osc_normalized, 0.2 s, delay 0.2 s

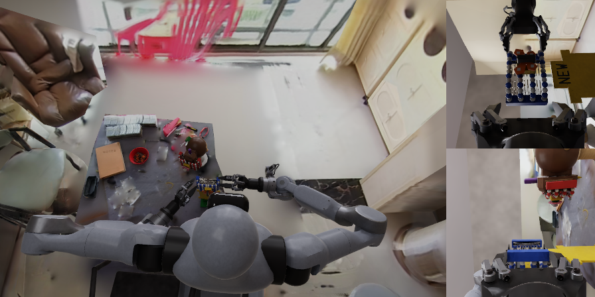R 343 40 221, 0 100 1, -1 1 -100, 71. L 328 149 222, 83 -56 0, -1 0 -100, 87. Camera -130 -1 1291, 52 3 -86, 8 -100 1

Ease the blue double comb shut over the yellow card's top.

[-0.001, -0.001, -0.003, 0.000, 0.000, 0.000, -0.22, 0.018, -0.011, -0.001, 0.000, 0.000, 0.000, -0.87]
